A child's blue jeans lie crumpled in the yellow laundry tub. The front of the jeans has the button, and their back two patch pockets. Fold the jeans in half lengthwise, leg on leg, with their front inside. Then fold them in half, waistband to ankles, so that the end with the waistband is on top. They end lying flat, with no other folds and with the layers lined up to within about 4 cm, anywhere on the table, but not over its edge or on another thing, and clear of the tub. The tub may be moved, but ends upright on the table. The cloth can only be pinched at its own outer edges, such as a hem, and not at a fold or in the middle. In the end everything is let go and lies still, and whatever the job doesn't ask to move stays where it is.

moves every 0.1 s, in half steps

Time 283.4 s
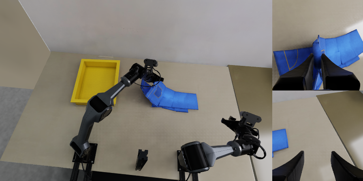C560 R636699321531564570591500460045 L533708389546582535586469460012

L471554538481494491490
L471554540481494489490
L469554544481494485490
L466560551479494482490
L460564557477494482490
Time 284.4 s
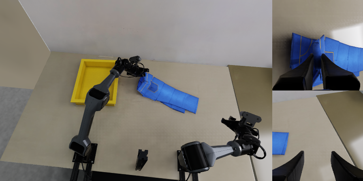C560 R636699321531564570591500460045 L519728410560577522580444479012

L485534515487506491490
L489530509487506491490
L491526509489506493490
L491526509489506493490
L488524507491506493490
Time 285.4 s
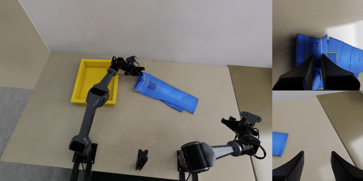C560 R636699321531564570591500460045 L515736416565574517576437482012

L496512496494504496490
L498510494494504496490
L497508492496504496490
L497508492496504496490
L497508492496504498490
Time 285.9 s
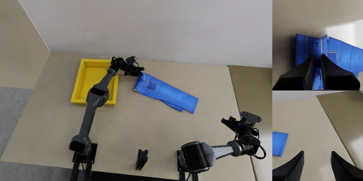C560 R636699321531564570591500460045 L515737416566573515575436482012

L498506494
L498506494
L498506494
L500506496
L500506496
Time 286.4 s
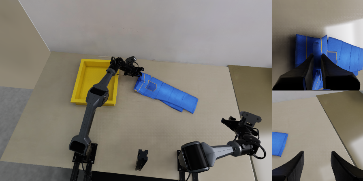C560 R636699321531564570591500460045 L515737416567573514574436482012

hold
hold
hold
hold
L500498500500500500531
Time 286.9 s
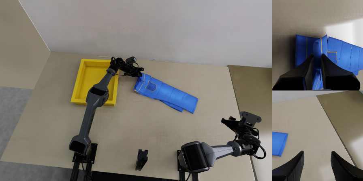C560 R636699321531564570591500460045 L515737415567573513574436482016

L500498500500500500531
L500498500500500500522
L500498500500500500505
hold
hold
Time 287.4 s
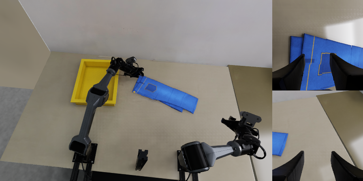C560 R636699321531564570591500460045 L515737415567573513574436482042

hold
R475508518 L488486497
R453514536498498502500 L473472492500498502500
R437520547 L463462487500498504500
R456518531 L471468488
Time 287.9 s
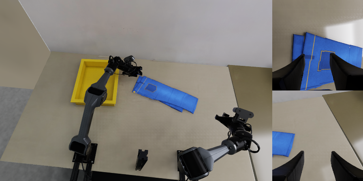C560 R628700327528565571593501462045 L511733415566573514575436483042

R456518531494500504500 L471474482503500510500
R449518536490498505500 L466478475503500516500
R437520545488496507500 L462476469505498518500
R458514529492498505500 L472482480505498514500
R460510529490498505500 L472484480507496515500
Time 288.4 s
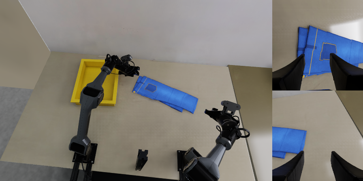C560 R617704335521571567594504466045 L505727410560578515580442481042

R453510538488494505500 L468484474510494521500
R444512550486492505500 L463482467512492527500
R465506537490496503500 L474484478512494519500
R463504539492498499500 L478484476513496519500
R455506546492498497500 L474484472516496521500
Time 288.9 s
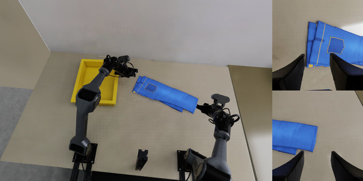C560 R606707342514579560596505471045 L498723404548585522587456480042

R444506554492496497500 L467480464516496525500
R463502541 L476484476513498519500
R459502543 L476484476515498517500
R452502550502500494500 L472482472517500519500
R440502559501500492500 L467478464522500520500
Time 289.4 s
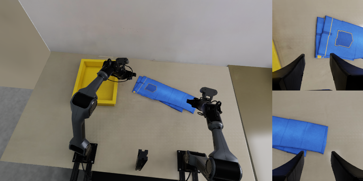C560 R595709351515582555596501472045 L492719397536588530593470477042

R457498545504500494500 L478482476517500517500
R457500545508502493500 L478482476519502515500
R450502550510502493500 L474482472519502517500
R436504561512504493500 L467478466523504518500
R452498548512502495500 L476482478519502515500
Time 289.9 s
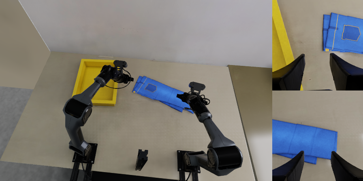C560 R585712360520580556595498470045 L486715391526588540595484472042

R452498548514502497500 L476480478519502513500
R446502550514500497500 L476480474519504513500
R432506559516500497500 L471476468521504514500
R449502546512500497500 L480482477517504511500
R449504546510498497500 L480480479515502507500
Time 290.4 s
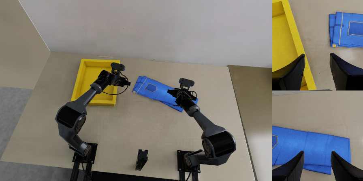C560 R574714370522576561595498468045 L481710385520585549595495469042

R444508548506498498500 L478478476514502505500
R436512553 L474474472514502505500
R453508538 L482478479512502503500
R455510536500498496500 L485478481510502501500
R449514542 L482478479510502499500
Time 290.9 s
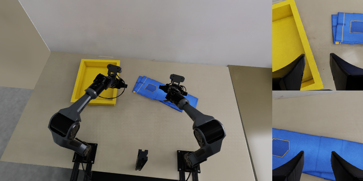C560 R563717379522575562595498469045 L476705380519582554595499469042

R440518551498496494500 L478474474510500499500
R453514536 L483480481508500499500
R453514536498498496500 L481480481508500499500
R447516538 L476480478508500499500
R437520547496500498500 L470476474508500499500
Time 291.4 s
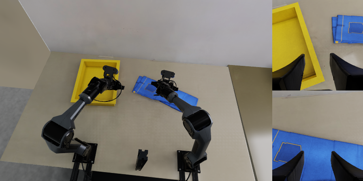C560 R552722389523576561595496470045 L473700375520579558595499469042

R452516532 L479484482506500502500
R452516532 L478484480506500502500
R447516538500498500500 L476484474506498500500
R439518547 L472480470506498500500
R452514532 L478486478
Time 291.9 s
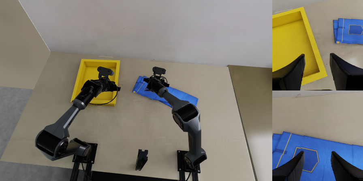C560 R541727398522577560595496470045 L468694371520576562595499470042

R452514532500498502500 L476486478506498502500
R445516538 L474486474506498500500
R437518547502500504500 L472482470508498499500
R452512532 L478488478
R450512530504500504500 L478486478506498500500
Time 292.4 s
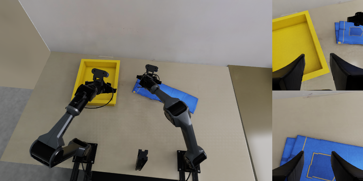C560 R530732406520577560595499470045 L464689367520572567596499472042

R445512536506500506500 L476484474506498500500
R439514543507500508500 L474482472508496499500
R450512532504498506500 L480488477506498500500
R458510525504498506500 L483492481506498500500
R464506525506498506500 L483494483
